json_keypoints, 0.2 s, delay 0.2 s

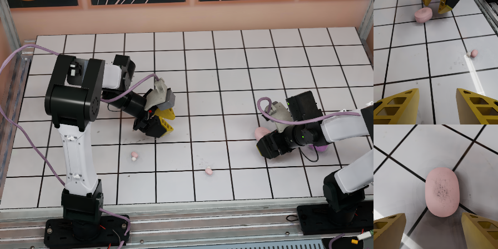R 238 -181 34, 52 38 -77, 57 -82 -2, 63. L 270 95 95, -11 -81 -58, -99 15 -3, 36. Camera -672 116 1124, 67 -5 -74, -7 -100 0
{"right": {"points": [176.4, -226.7, 126.0, 215.1, -147.4, 34.8, 261.8, -215.4, 32.9]}, "left": {"points": [282.4, 192.4, 163.8, 242.3, 99.3, 93.8, 297.2, 91.0, 95.5]}}

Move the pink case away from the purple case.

{"right": {"points": [187.7, -219.9, 137.1, 233.8, -137.7, 51.9, 280.6, -207.3, 51.3]}, "left": {"points": [282.3, 192.4, 163.7, 241.9, 99.4, 93.8, 297.2, 91.0, 95.3]}}
